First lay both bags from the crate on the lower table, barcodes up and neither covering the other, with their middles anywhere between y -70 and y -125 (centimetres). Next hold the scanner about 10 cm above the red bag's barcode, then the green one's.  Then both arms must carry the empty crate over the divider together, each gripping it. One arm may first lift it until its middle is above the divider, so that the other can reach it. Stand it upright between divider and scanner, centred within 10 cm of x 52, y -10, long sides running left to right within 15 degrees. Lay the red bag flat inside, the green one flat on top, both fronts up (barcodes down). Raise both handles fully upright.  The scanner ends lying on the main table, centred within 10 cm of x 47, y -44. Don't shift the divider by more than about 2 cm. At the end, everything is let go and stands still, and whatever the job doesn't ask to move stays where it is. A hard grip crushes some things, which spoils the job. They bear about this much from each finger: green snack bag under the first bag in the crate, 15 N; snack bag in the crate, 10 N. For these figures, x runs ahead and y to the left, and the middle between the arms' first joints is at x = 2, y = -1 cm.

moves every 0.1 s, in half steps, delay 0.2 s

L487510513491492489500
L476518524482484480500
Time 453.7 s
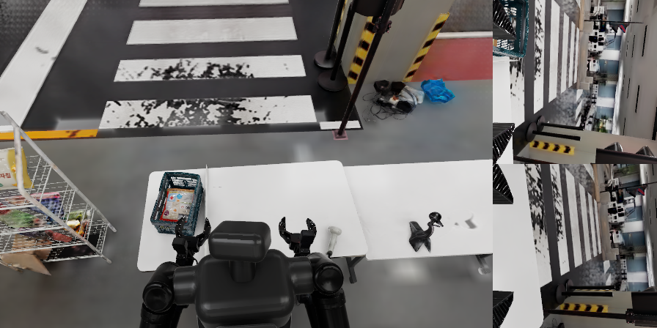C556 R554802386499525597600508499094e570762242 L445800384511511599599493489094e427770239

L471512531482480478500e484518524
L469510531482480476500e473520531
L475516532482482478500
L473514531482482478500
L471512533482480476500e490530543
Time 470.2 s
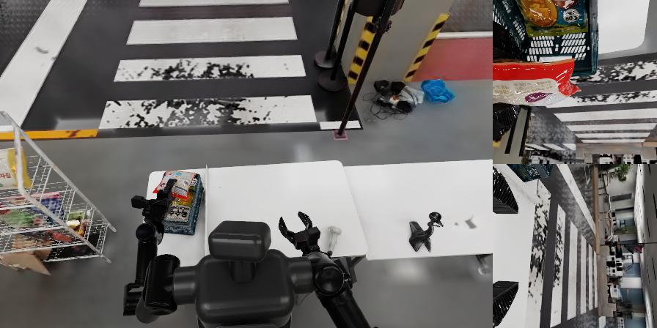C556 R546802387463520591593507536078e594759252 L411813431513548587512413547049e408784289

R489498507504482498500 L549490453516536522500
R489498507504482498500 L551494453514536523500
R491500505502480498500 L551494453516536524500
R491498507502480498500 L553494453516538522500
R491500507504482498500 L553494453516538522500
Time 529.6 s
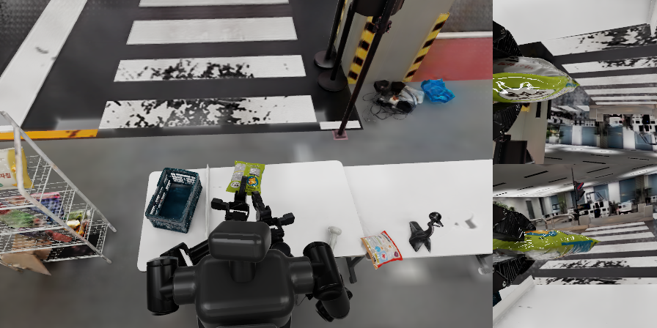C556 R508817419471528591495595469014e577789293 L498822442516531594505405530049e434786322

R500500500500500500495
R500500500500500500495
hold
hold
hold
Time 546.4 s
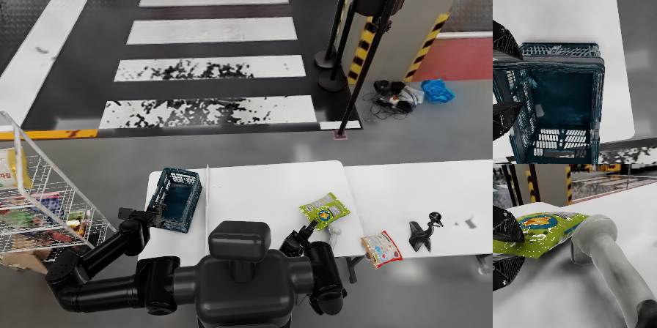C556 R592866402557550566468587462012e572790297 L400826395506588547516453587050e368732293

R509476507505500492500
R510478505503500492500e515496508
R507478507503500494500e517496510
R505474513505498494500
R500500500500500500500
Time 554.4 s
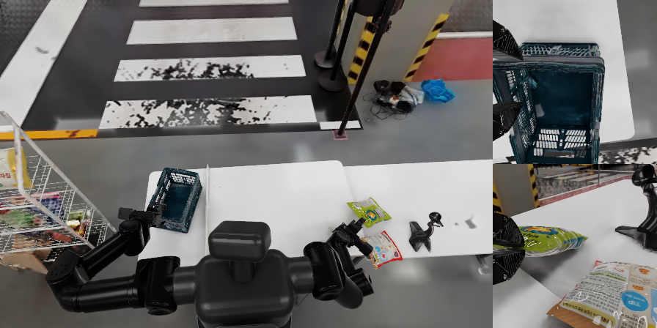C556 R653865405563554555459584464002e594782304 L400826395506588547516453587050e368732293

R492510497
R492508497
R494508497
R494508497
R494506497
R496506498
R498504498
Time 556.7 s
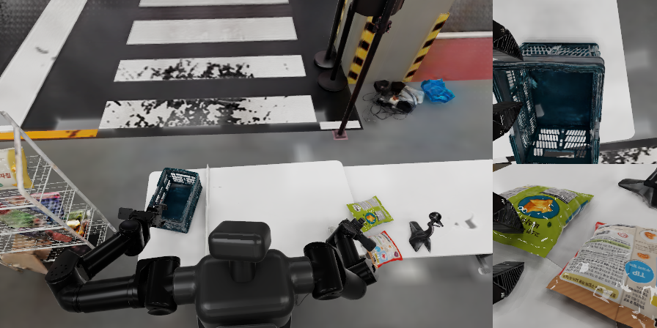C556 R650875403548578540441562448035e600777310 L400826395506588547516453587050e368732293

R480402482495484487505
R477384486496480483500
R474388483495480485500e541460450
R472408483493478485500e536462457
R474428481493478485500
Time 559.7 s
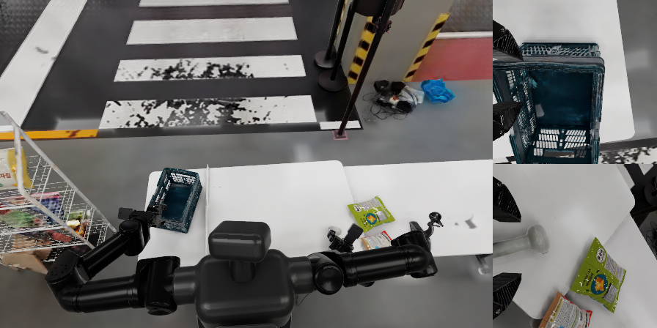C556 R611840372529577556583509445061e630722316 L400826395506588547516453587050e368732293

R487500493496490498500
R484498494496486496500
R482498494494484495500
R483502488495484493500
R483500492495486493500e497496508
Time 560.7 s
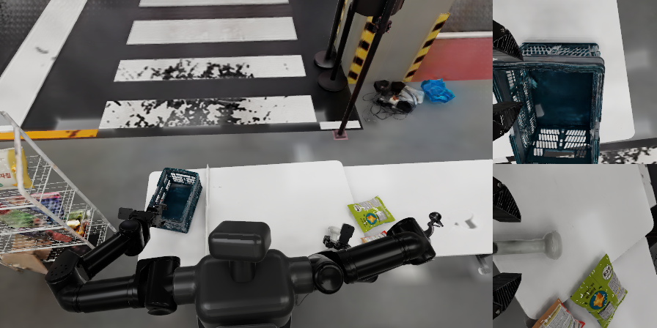C556 R607840369525579555592499460061e629719322 L400826395506588547516453587050e368732293

R496498504
R496498504
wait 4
R503528508502500500492
R509558515502500500492
R523562514502502500494
R530558521
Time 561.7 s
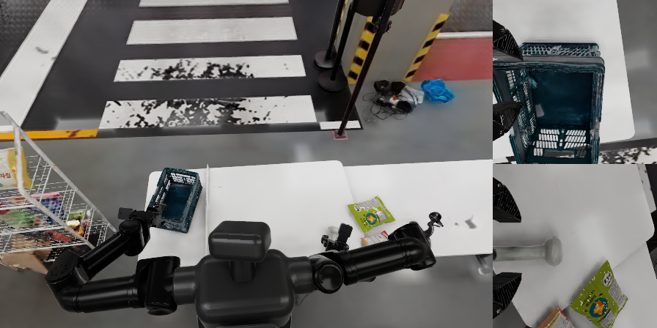C556 R604846370522580556593500463056e629725314 L400826395506588547516453587050e368732293

R519560530
R512552519
R510552519
R510556517
R507542509
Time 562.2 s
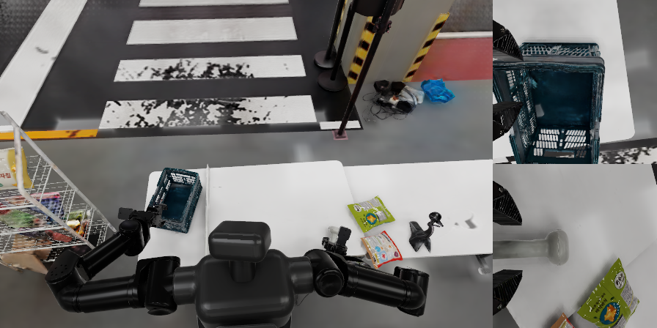C556 R609860375523579557592500462054e626744292 L400826395506588547516453587050e368732293

R507534509
R505534511
R503536506
R504526504
R504522502
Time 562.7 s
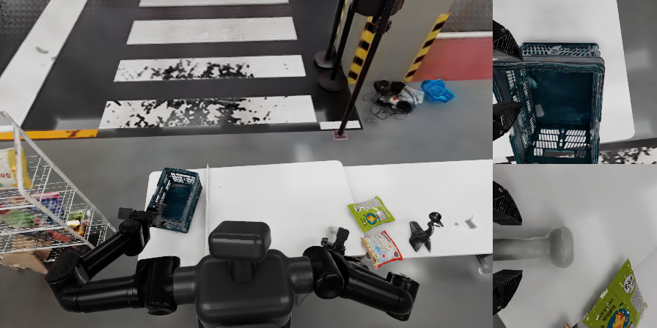C556 R610869378524579557592500461054e621753290 L400826395506588547516453587050e368732293

R504520502
R502518502
R502518500
R500518500
R500518500
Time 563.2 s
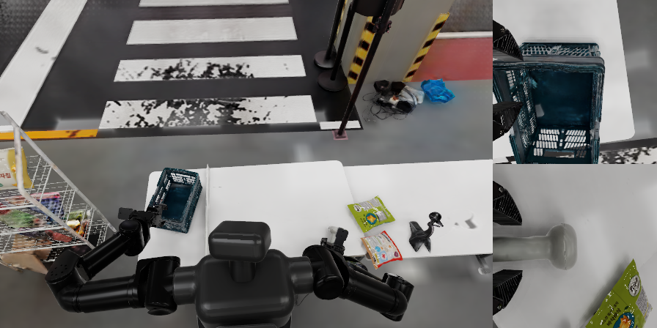C556 R611874379524579557592500461054e619758291 L400826395506588547516453587050e368732293

R500514500
R502508498500498500460
R500504498500498500460
R500502496500500500460e495504491
R500502496500500500471e495504491
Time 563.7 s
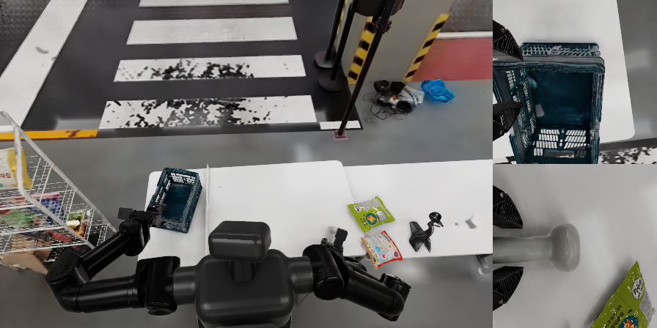C556 R611876379523578558593501462029e618759291 L400826395506588547516453587050e368732293

R502502496498500500471
R500502498498500500471
hold
hold
hold
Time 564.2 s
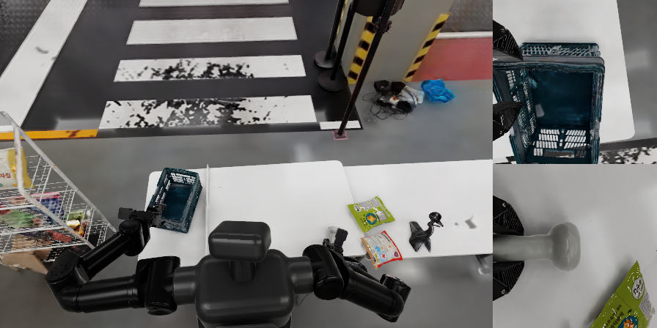C556 R611876379523579557592500462029e618758290 L400826395506588547516453587050e368732293

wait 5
R508464497
R516426498
R525400511
R521400510
R532416503502504498490
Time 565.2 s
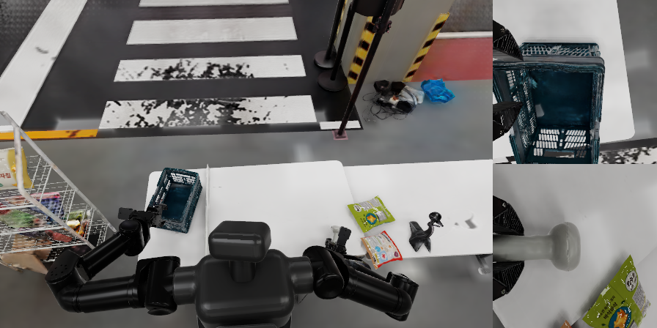C556 R614864379524579556592500461029e623749292 L400826395506588547516453587050e368732293

R542430502502508498490e527418529
R556452500500514500490e517442516
R564466500500518500490
R552478503502514498490
R556488504502516498490
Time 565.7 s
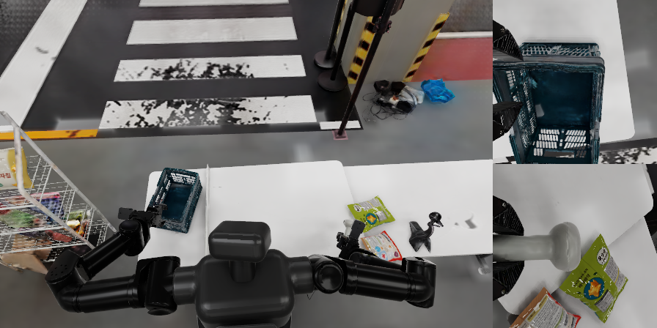C556 R628849378530579553587500451029e630732296 L400826395506588547516453587050e368732293

R568496499500520500490
R578494502502522498490
R548494507504514498490
R548496507502514498490
R562498506502520500490
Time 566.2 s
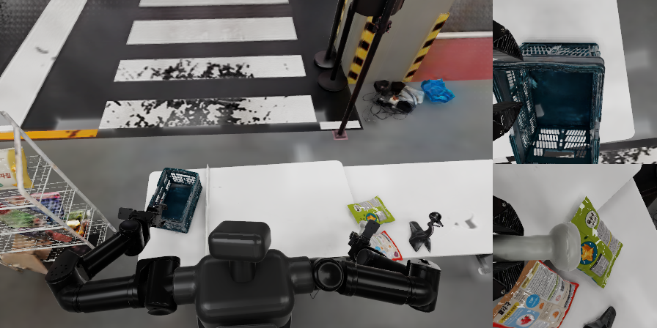C556 R641849377538579548579499439029e630731294 L400826395506588547516453587050e368732293

R572496505502522498490
R552494507502514498490
R542496504502512498490e497512494
R538496506502512500490e497512494
R536496506502510500490
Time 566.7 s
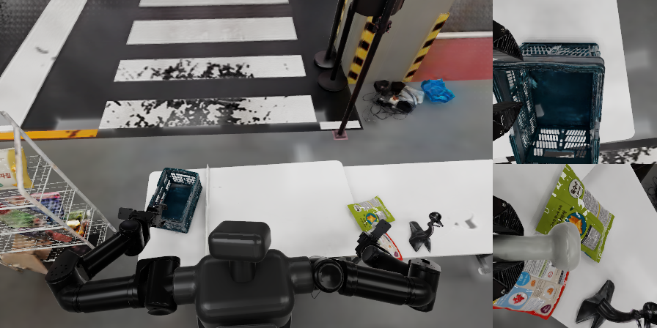C556 R654849376544579542570499428029e630732294 L400826395506588547516453587050e368732293

R529494509502508498490
R525494509502508498490
R519496508502506500490
R519496508
R517496508502504498490
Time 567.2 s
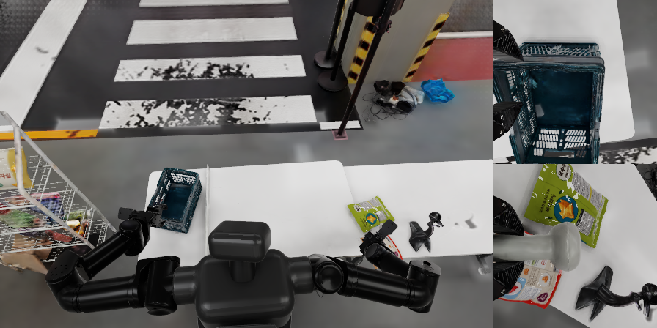C556 R660850375547579538564499423029e629734294 L400826395506588547516453587050e368732293

R517494508502506498490
R515494508
R511494507
R505494509
R503494508
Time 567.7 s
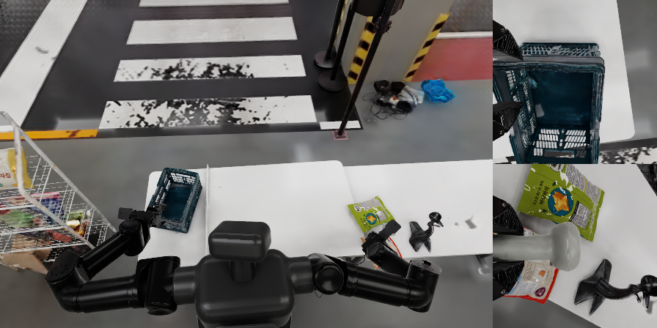C556 R664850375548579537562499421029e629734294 L400826395506588547516453587050e368732293

R503494508
R503494508
R503496508
R501496506
R500498504
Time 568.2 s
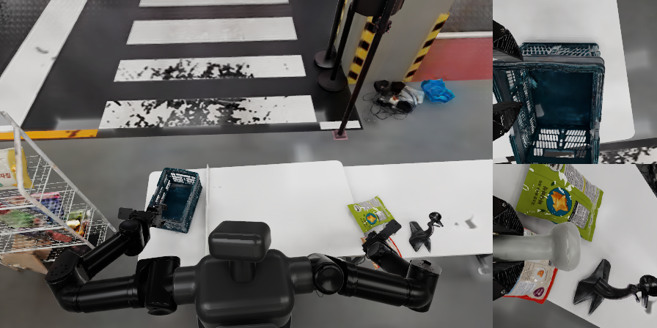C556 R664850376549579538562500421029e629734295 L400826395506588547516453587050e368732293

hold
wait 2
R515502528
R529506551500498500490
R541502568502496498490
R526502543
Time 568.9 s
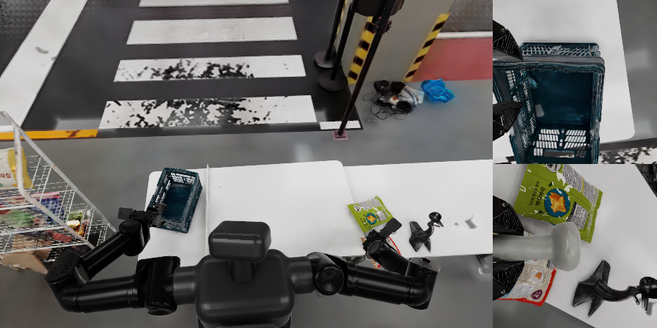C556 R666850381548579538562500422029e629736298 L400826395506588547516453587050e368732293

R526500543500498498490
R529508551
R539504568502498500490
R526498547
R526500543502500500490
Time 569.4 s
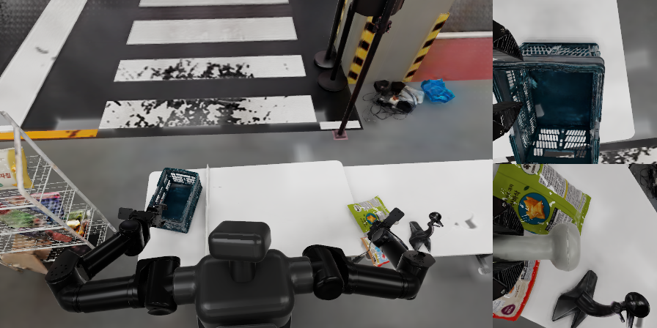C556 R674852394547579539565499424029e627743306 L400826395506588547516453587050e368732293

R529508549500496500490
R533504557
R526498547
R519500536502500500490
R517504530
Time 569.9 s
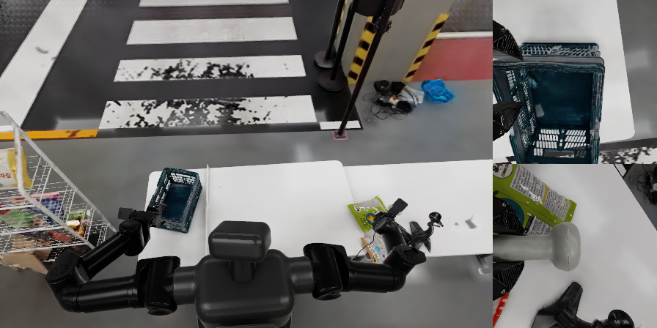C556 R681853405547579541566500425029e622751315 L400826395506588547516453587050e368732293

R516502526
R512500521500500500490
R508500517
R509502513
R507504513500498502490
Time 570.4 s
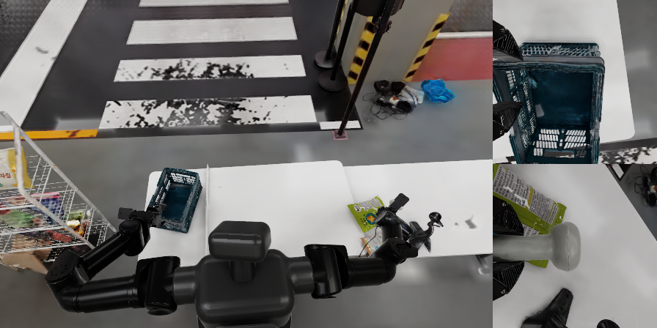C556 R684853411546578541567500426029e618754324 L400826395506588547516453587050e368732293

R507502513
R509502513
R503502508
hold
hold
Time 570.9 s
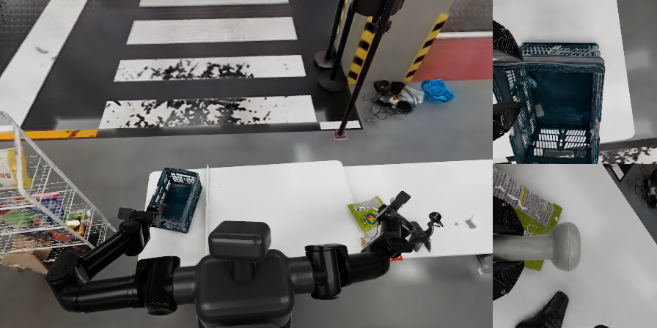C556 R686853414545579542568500426029e615755329 L400826395506588547516453587050e368732293

hold
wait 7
R470498499500492500490
R440496496500484500490
R424496493498478500490
R452500493498486500490
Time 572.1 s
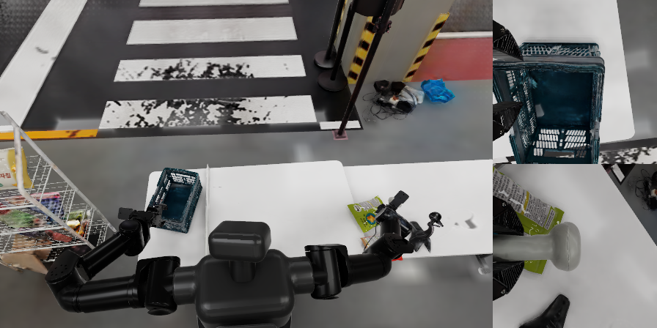C556 R680853414543579544571501429029e617754325 L400826395506588547516453587050e368732293

R452498493500486498490
R440494494500484498490
R424496493500480500490
R452498495500486500490
R454498493500486500490
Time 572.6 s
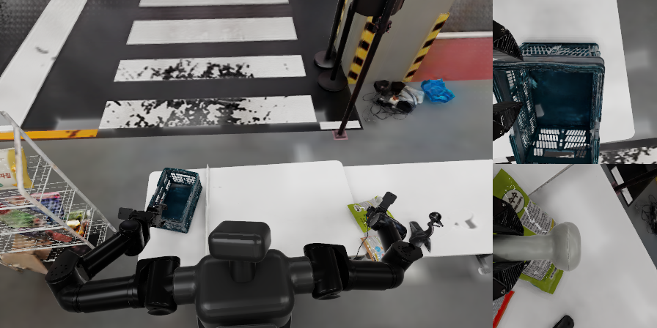C556 R664852412537579549580500440029e623750315 L400826395506588547516453587050e368732293

R440494496500484500490
R424496495500482500490
R452500495500488500490
R452500497500488500490
R442496498500484498490
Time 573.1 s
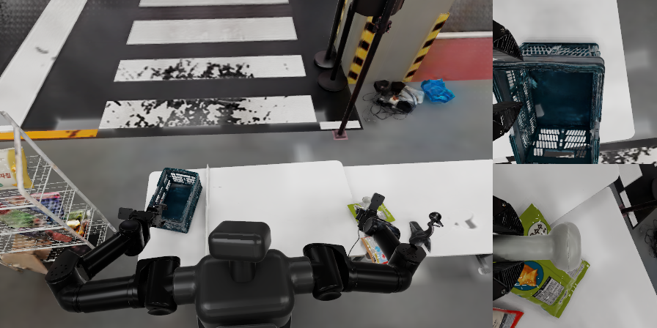C556 R651852411530579553587500450029e625746311 L400826395506588547516453587050e368732293

R424498499500480500490
R454500497500488500490
R454500497500488500490
R440500496500486498490
R422502496500482500490e497510488
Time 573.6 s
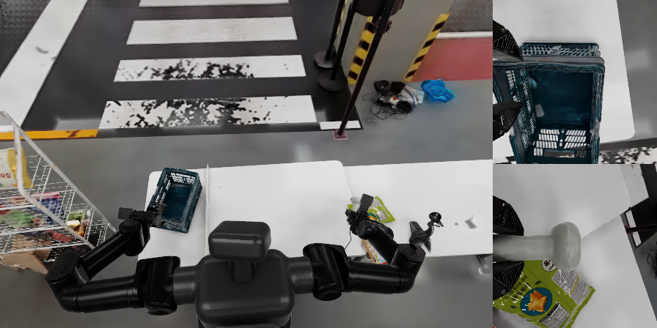C556 R636851411524579557593499462029e626745309 L400826395506588547516453587050e368732293

R450504497500488500490e497510490
R452502499500490502490
R440502502500486500490
R422504500500482500490
R450502499500490500490
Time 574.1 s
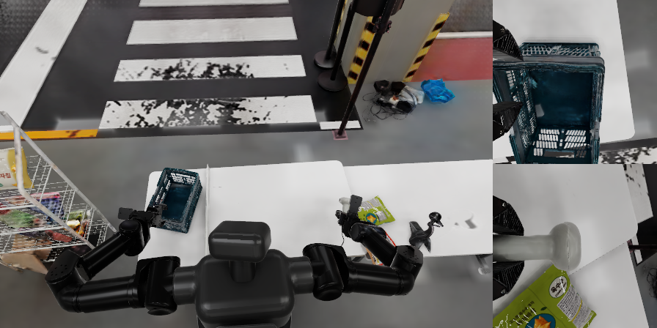C556 R621853410517579559597499474029e625746308 L400826395506588547516453587050e368732293

R450502501502490502490
R438502502502486500490
R420504500500482502490
R450502501500490500490
R451506503502490500490
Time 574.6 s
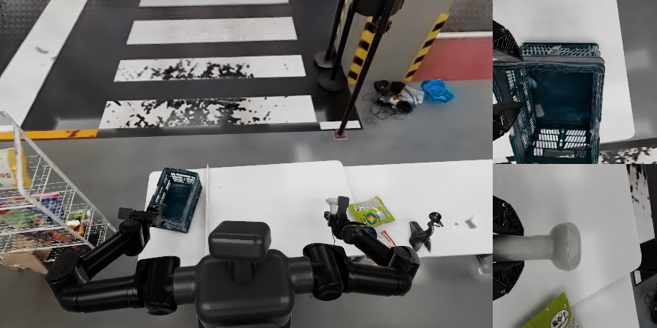C556 R607854409510579560599499484029e624749308 L400826395506588547516453587050e368732293

R438514502500486500490
R436514500500486502490
R449522503502490500490
R456538502502490500490
R468554497500494502490
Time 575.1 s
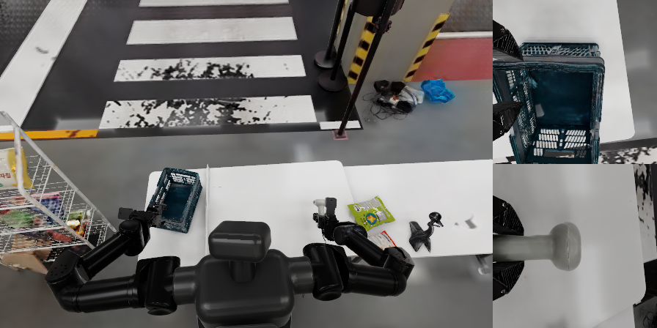C556 R595857410505579562600499493029e621755308 L400826395506588547516453587050e368732293

R490552499
R500544502
R500524502
R502518502
R501518506
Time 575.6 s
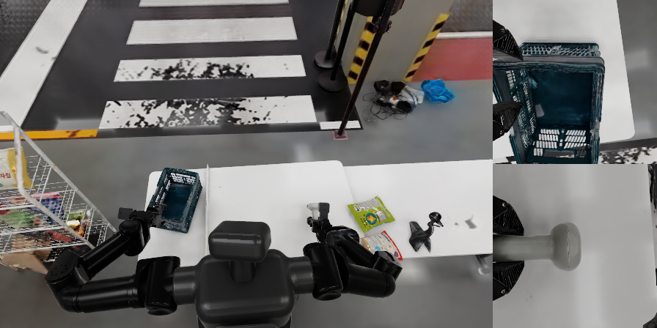C556 R591869409503579561600500496029e615763309 L400826395506588547516453587050e368732293

R500522502e482522496
R498518502e484518496
R502516500
R502514500
R500512502
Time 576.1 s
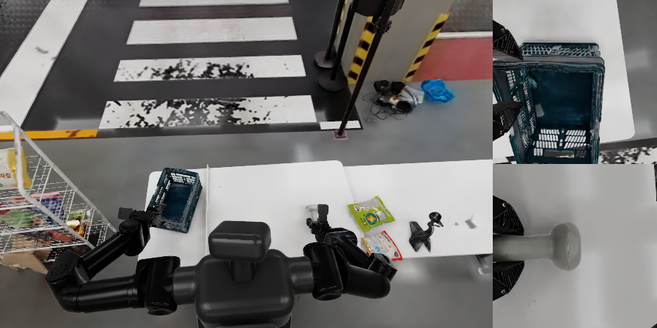C556 R591874409503579561600500496029e612767309 L400826395506588547516453587050e368732293

R500512504
R500508504
hold
hold
R498502498
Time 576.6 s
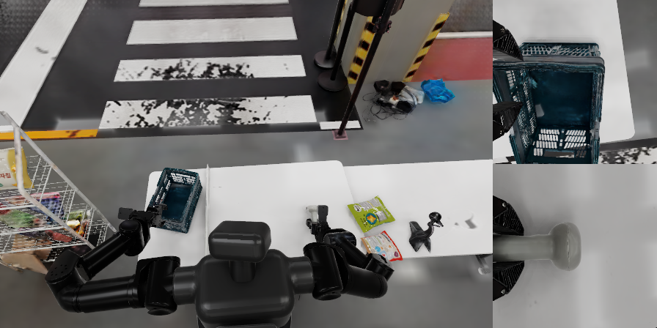C556 R591876410503579562600500496029e611768309 L400826395506588547516453587050e369734294

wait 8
R500502498498500500525 L494512501483500504500
R500502498498500500525 L485524505467500507500
R500490496500500500523 L484524515465500507500
R502476500502500500510 L480522518467500507500
R505452494 L484522517471500507500
R505432490 L484520515475498506500
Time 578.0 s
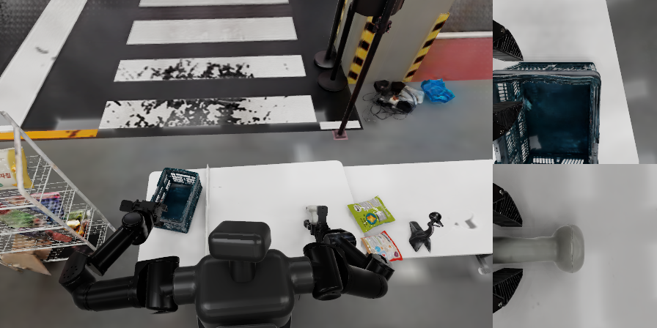C556 R590875408503579561600500496053e613766308 L398832395501598522519478596050e374747299

R503430490 L489518511478498504500
R497432490 L489524509481500504500
R493428487 L491530507485500505500
R495434491 L492528501488500503500
R483438492 L496534500e506496521
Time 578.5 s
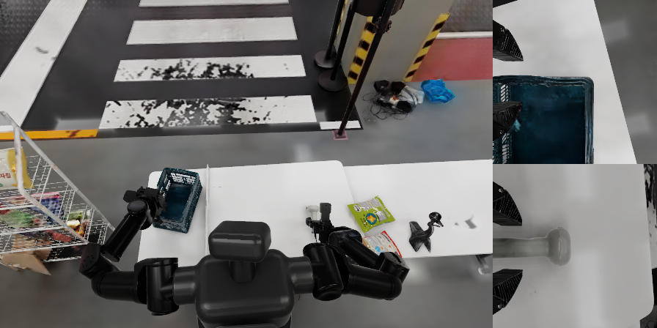C556 R591858405503579561600500496053e621755306 L395838397497600503519498598050e380755311

R471438489504498500500 L496542502e503496514
R470446495 L494538495
R461456492504496500500 L498536498
R448454495504496498500e501500492 L498538500
R448458495506496501500e499506490 L500538498
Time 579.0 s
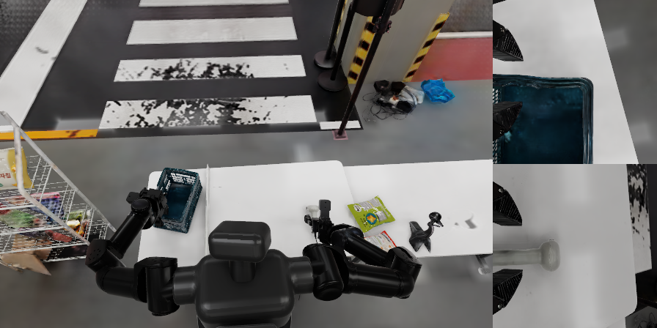C556 R583844402502578563600499497053e625747305 L394847397496600501519500598050e383757315

R446460499506496501500 L498520498500500500460
R446462497506498499500 L498508498500500500460
R442460498506496501500 L498502498500500500460
R462476498 L498502498500500500476e494488503
R472480501504498500500 L498500498500500500487e491486505
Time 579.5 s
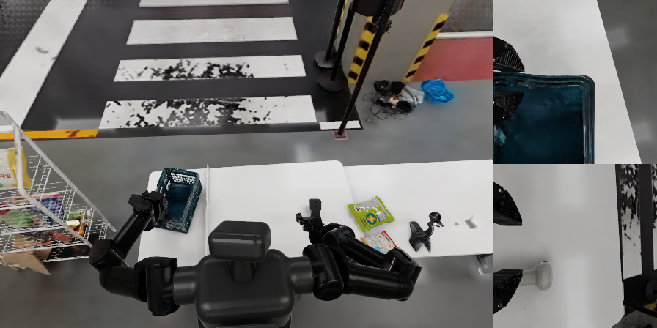C556 R570836401501575566600499500053e625749304 L394851397497600501519500598013e384758316

R474480501 L498500498500500502487
R470478501504498500500 L498500498500500500487
R476480502
R482486500
R486488501
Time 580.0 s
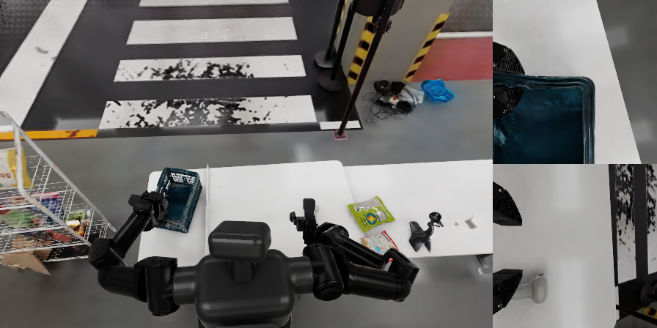C556 R565832400500573568600500500053e624751304 L394851397497600501519500598013e383757316

R486488503502498500500
R486488503
R486488501
R490488501 Le495488508
R494492501 Le495488508
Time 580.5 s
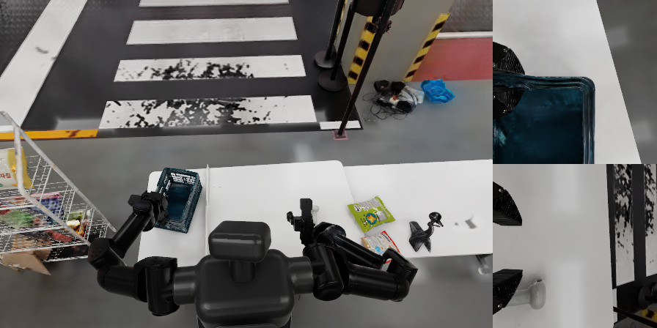C556 R561830400499573568600500501053e623752304 L394851397497600501519500598013e383756316

R498496502
R500496502
R500496502
R500496502
R500496502
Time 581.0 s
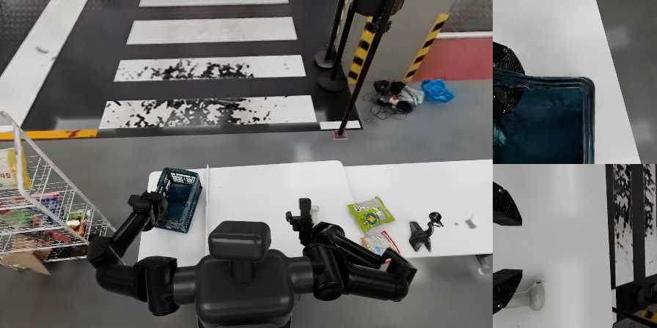C556 R560830400499573568600500501053e623752304 L394851397497600501519500598013e383755317

hold
hold
hold
hold
R472490499502498500500 L502476500
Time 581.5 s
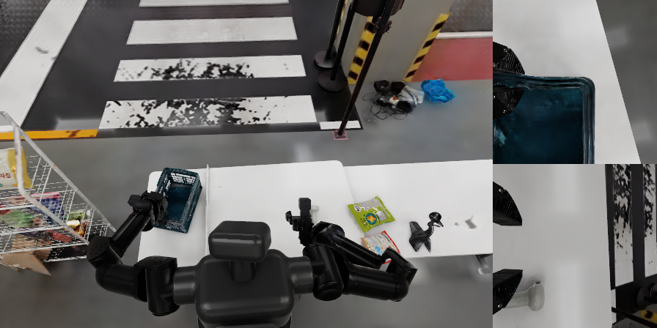C556 R560829400499573569600500501053e622753304 L394851397497600501519500598013e382755317

R444478498 L502450500
R454484499 L501458506
R452482499 L501452514
R442480496 L501440512
R450484497 L501452514
